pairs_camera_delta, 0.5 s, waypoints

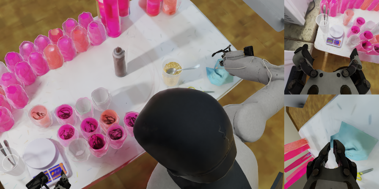R 412 -177 1786, 4 -17 98, 20 97 16, 9. L -341 326 1297, -56 -26 78, 71 -63 30, 121. Camera 1573, 0 -46 -89

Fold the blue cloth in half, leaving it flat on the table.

R: position x=+25 y=+54 z=-36 rotation rx=+16.1 ry=-5.1 rz=+1.1 grip=-9
